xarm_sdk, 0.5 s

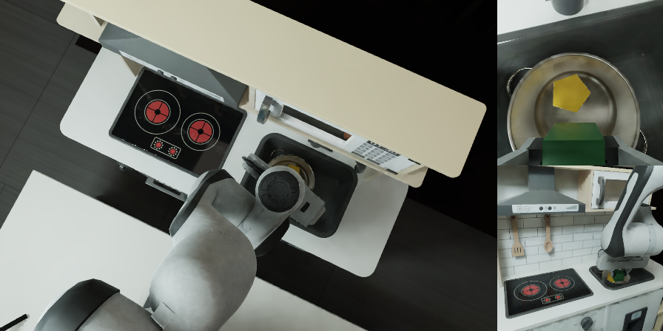R 412 -92 17, 17 -4 -99, -22 -97 0, 38. Camera 273 -68 1055, 14 6 -99, 43 -90 0
arm.set_servo_cartesian([411.8, -92.4, 16.6, -179.8, -9.8, -13.0])
arm.set_gripper_position(414)

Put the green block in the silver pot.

arm.set_servo_cartesian([416.8, -91.9, -22.2, -179.9, -10.0, -12.9])
arm.set_gripper_position(365)
